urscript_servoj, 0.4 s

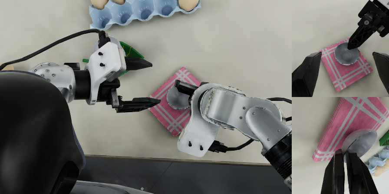R joints -31 -52 31 -22 -52 -28 55, 263 -80 33, 40 42 -82, 14 85 50, 4. L joints -44 45 -23 -31 -44 58 -24, 257 -14 110, 28 -82 -51, -94 -33 1, 67. Camera -17 -195 727, 36 27 -89, 12 -96 -24
servoj([-0.5352, -0.9119, 0.5461, -0.3804, -0.9052, -0.4936, 0.9555]) # right
rq_move(243) # right
servoj([-0.7709, 0.7771, -0.4034, -0.5404, -0.7633, 1.0160, -0.4235]) # left
rq_move(46) # left

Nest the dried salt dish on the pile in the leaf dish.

servoj([-0.6489, -0.9284, 0.4922, -0.4962, -0.6996, -0.4226, 1.1700]) # right
rq_move(255) # right
servoj([-0.8070, 0.6602, -0.5301, -0.4196, -0.6596, 0.9482, -0.3912]) # left
rq_move(30) # left
